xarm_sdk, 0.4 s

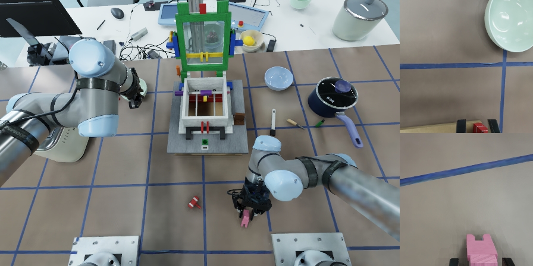R 187 -157 24, -62 15 -77, 24 97 0, 36. L 596 213 251, 40 4 -92, 91 7 40, 19. Camera 182 -28 795, 41 4 -91, -2 -100 -6
right.set_servo_cartesian([187.5, -157.3, 24.4, 179.7, -39.9, 166.6])
right.set_gripper_position(354)
left.set_servo_cartesian([595.6, 213.0, 250.6, 156.4, -0.7, 94.4])
left.set_gripper_position(189)

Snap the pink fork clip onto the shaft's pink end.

right.set_servo_cartesian([184.9, -156.4, 21.7, 179.7, -39.9, 166.7])
right.set_gripper_position(349)
left.set_servo_cartesian([595.6, 213.0, 250.4, 156.4, -0.7, 94.5])
left.set_gripper_position(183)
